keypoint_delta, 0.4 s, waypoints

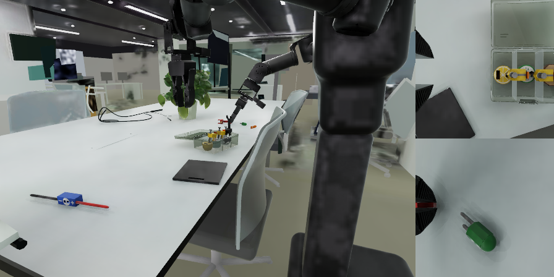R 138 275 1355, -48 87 12, -24 0 -97, 6. L -82 104 797, 2 100 2, 73 -1 -68, 32. Camera 297, 0 28 96, 100 1 0

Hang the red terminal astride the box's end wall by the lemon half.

R499493499501501491502500503 L501504507510500506496498515
